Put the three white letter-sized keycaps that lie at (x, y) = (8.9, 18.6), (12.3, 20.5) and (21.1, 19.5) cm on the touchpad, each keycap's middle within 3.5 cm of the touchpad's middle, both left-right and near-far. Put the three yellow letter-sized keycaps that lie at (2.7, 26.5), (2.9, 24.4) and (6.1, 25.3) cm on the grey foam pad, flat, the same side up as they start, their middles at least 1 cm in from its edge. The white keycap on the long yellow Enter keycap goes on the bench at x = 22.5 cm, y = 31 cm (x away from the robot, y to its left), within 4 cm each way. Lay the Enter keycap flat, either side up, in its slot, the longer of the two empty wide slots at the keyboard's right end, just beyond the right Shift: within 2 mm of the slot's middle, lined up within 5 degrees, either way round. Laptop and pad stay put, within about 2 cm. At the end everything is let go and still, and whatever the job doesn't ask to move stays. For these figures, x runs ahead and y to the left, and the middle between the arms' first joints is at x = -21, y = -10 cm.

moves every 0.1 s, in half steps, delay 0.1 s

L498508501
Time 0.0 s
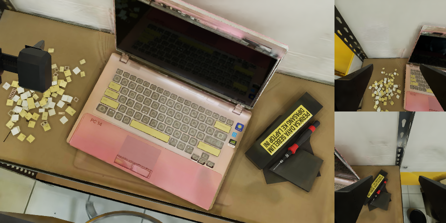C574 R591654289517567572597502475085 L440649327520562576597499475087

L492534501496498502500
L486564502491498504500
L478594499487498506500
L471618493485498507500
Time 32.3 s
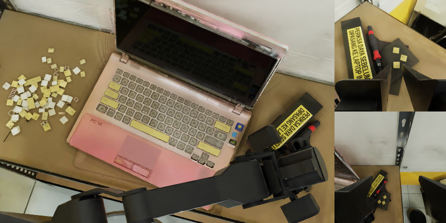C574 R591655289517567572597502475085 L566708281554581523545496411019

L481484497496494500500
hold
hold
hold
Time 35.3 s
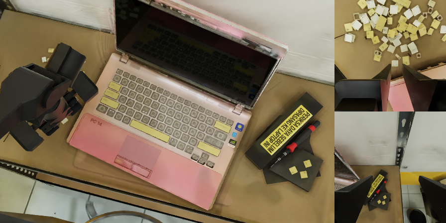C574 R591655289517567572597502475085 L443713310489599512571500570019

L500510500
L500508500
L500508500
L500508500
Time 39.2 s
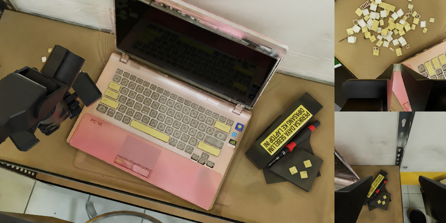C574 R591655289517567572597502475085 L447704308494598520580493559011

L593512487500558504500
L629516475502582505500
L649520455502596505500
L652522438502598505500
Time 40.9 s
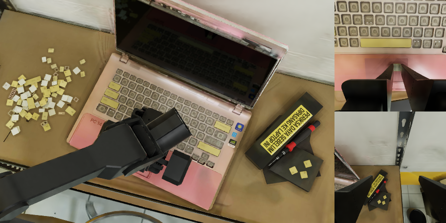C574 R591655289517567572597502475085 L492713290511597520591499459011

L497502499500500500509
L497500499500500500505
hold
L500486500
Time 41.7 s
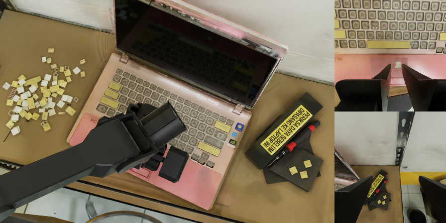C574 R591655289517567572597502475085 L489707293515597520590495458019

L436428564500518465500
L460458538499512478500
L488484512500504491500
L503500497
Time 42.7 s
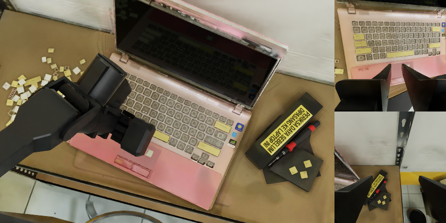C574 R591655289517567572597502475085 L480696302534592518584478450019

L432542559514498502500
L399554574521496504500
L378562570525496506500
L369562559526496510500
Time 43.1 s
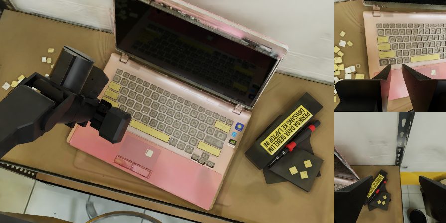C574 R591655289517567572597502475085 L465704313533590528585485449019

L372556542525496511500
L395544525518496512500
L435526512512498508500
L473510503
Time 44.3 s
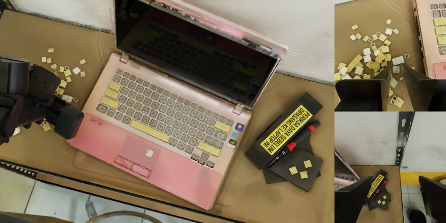C574 R591655289517567572597502475085 L441715321526586543586499450019

L502512499
L502510499
L500508500
L498508501
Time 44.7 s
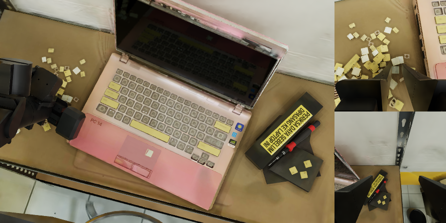C574 R591655289517567572597502475085 L441717321526586543586499450019

L500508500
L501506497
L501504497
L499504498
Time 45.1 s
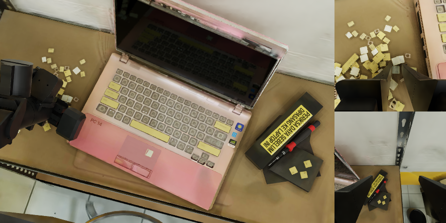C574 R591655289517567572597502475085 L441718321526586543586499450019

L500500500
hold
hold
hold
L501500502500500500490
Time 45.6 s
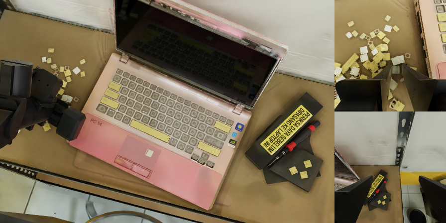C574 R591655289517567572597502475085 L441718321526586543586499450019

L501500502502500499490
hold
hold
L499484498
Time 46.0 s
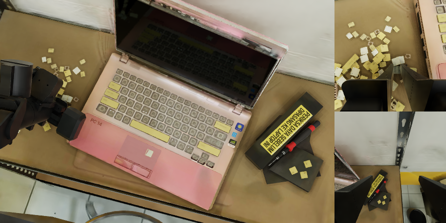C574 R591655289517567572597502475085 L441718321526586544586500450011

L500470500
L532450492503516503500
L563440480506532504500
L548458485505524502500
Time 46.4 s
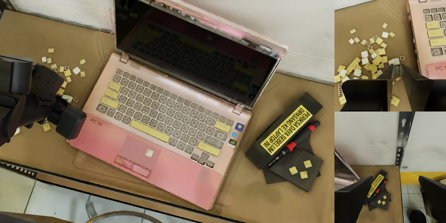C574 R591655289517567572597502475085 L447710319529586542581501441011

L515486495503508501500
hold
hold
hold
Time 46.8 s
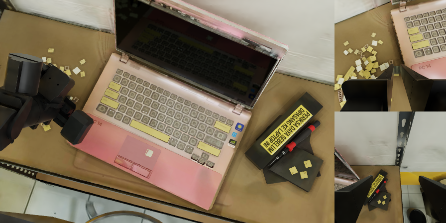C574 R591655289517567572597502475085 L449708318530586542579502438011

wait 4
L524502489500514500500
L580508464502548499500
L642512425504588498500
L665514393506608495500
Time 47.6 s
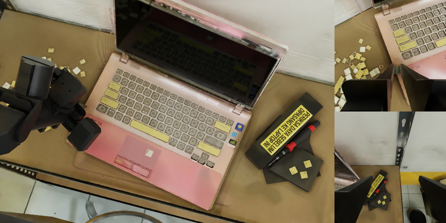C574 R591655289517567572597502475085 L459709314539585535564502423011

L647510383506600493500
L595506414506568495500
L538502463504530498500
L507500492500506500500
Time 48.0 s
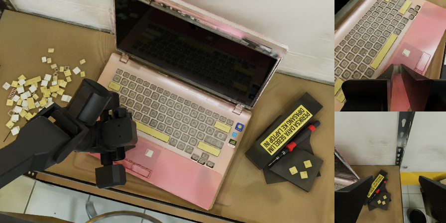C574 R591655289517567572597502475085 L484710295556582509511504401011

hold
hold
hold
hold
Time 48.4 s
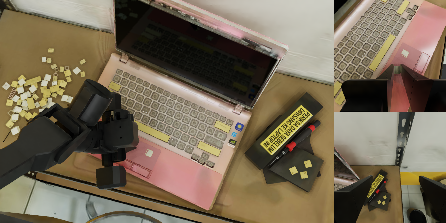C574 R591655289517567572597502475085 L484710295556582509510504401011

hold
L500510500
L500520500
L500522500
L500514500
L498506501500500500509
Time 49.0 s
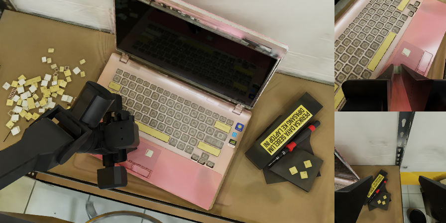C574 R591655289517567572597502475085 L484713295556582509510504401011

L499504498500500500509
L499502498500500500506
L500500500500500500500
L500500500500500500500
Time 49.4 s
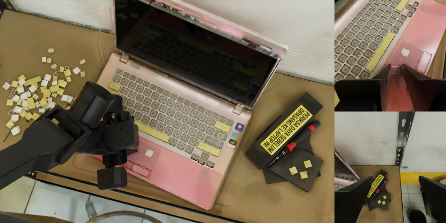C574 R591655289517567572597502475085 L484713294557582508509503400020

L503496503
hold
hold
hold
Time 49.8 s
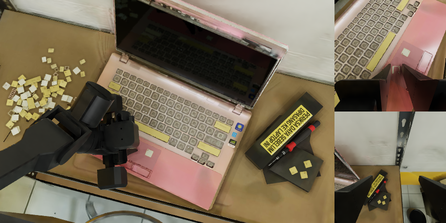C574 R591655289517567572597502475085 L484713295557582508509503401020

L500486500
L501470502
L471444524502488499500
L442426546504478500500
L456450533504484500500
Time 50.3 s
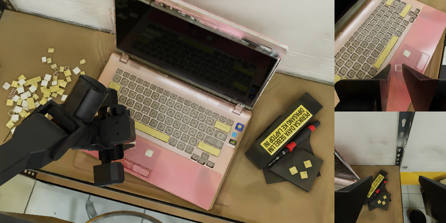C574 R591655289517567572597502475085 L481706298556582512515504401020

L487482510
hold
hold
hold
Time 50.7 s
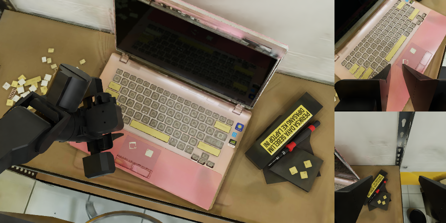C574 R591655289517567572597502475085 L477701300556582515519505402020

hold
L491504519498494501500
L470512570495476504500
L437526629492454506500
L403538664491440504500
L378548662491436504500
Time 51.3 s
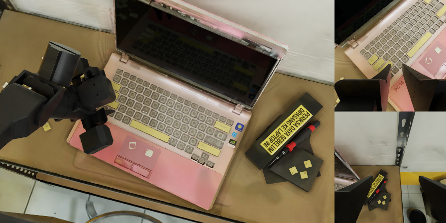C574 R591655289517567572597502475085 L469705318549584523539502408020

L377546636491444504500
L411536584493464503500
L463516534498486501500
L494504507
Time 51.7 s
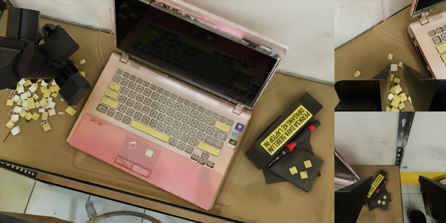C574 R591655289517567572597502475085 L448713340537587533567499426020

hold
hold
hold
L501504497
L501508497
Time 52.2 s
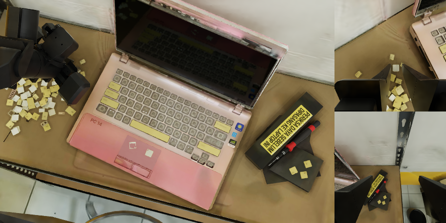C574 R591655289517567572597502475085 L448714341537586534567500426020

L500510500
L500510500
L500508500
L499510498
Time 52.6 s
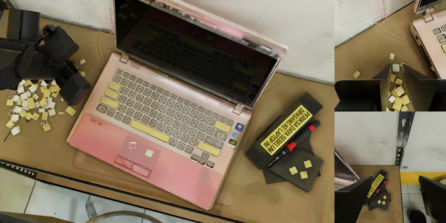C574 R591655289517567572597502475085 L448715341537586534567500426020

L500510500
L500510500
L500508500
L500508500
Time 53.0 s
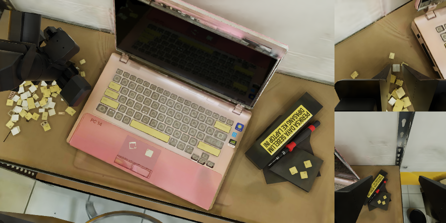C574 R591655289517567572597502475085 L448717341537586534567500426020

L500506500
L500506500
L500504500
L500504500
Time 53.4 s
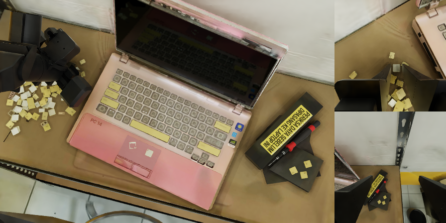C574 R591655289517567572597502475085 L448718341537586534567500426020

L500500500
hold
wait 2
L500502500500500500490
L500500500500500500490
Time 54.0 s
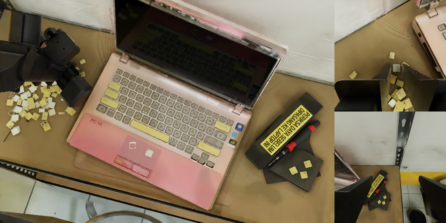C574 R591655289517567572597502475085 L448718341538586534567500426012

hold
hold
L500486500
L500470500
L531446482509490511500
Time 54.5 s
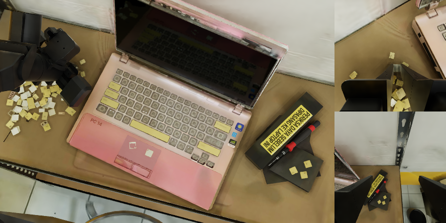C574 R591655289517567572597502475085 L448717341537587533567500426012

L565430464519482522500
L550456471514486516500
L516484491504496505500
hold
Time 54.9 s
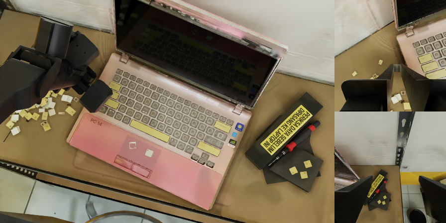C574 R591655289517567572597502475085 L456708336525587543572513432012

hold
hold
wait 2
L511498491
L537500466498504496500
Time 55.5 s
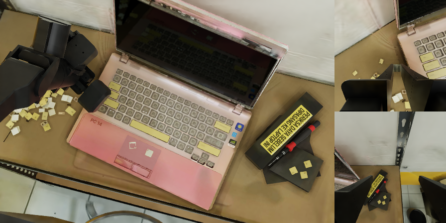C574 R591655289517567572597502475085 L457707336526587542571513431012

L571504429498510495500
L591506395497512493500
L597510369494514492500
L587512358494516492500
